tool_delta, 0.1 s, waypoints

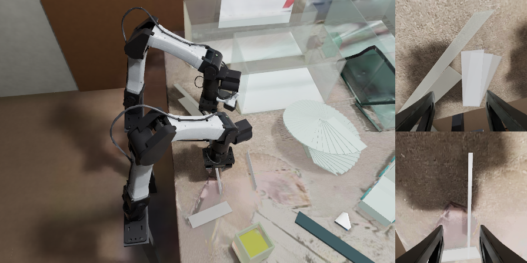R 63 1021 564, -6 100 -4, 99 6 12, 43. L 45 981 799, -1 100 0, -20 -1 -98, 60. Camera 1082, 0 81 58, 100 0 0

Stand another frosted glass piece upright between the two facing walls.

R511504464499511516501 L504503510500501499499
